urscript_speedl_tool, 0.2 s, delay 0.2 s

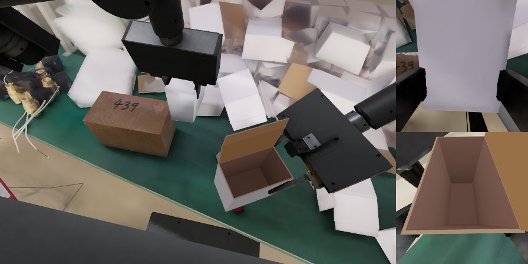R 139 353 138, -70 67 -24, -31 1 95, 69. L -29 320 330, 7 96 27, 97 0 -25, 59. Base. Head 12 58. Camera 562, 1 84 55, 100 -1 0

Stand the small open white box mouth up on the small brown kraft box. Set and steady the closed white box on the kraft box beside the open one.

speedl(in_tool([0.043, 0.037, -0.001, -0.07, -0.01, 0.03]), a=5) # right
rq_move(60) # right
speedl(in_tool([-0.005, -0.048, -0.019, 0.01, 0.00, -0.02]), a=5) # left
rq_move(84) # left
set_base([0.000, 0.000, 0.00])
set_head([0.00, 0.00])
